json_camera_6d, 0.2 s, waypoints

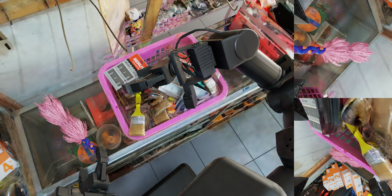R -65 -51 688, -85 18 49, -36 47 -81, 103. L -203 203 758, -32 -51 80, 54 -79 -29, 103. Camera 840, 0 -37 -93
{"right": {"position": [-0.065, -0.051, 0.688], "rotation": [0.375, 0.866, 0.332, -0.364, 0.466, -0.806], "gripper": 0.103}, "left": {"position": [-0.203, 0.203, 0.758], "rotation": [-0.778, -0.337, -0.531, 0.540, -0.791, -0.289], "gripper": 0.103}}

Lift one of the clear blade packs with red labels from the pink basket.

{"right": {"position": [-0.078, -0.052, 0.689], "rotation": [0.448, 0.773, 0.448, -0.300, 0.603, -0.739], "gripper": 0.103}, "left": {"position": [-0.203, 0.202, 0.758], "rotation": [-0.777, -0.337, -0.531, 0.540, -0.791, -0.288], "gripper": 0.103}}
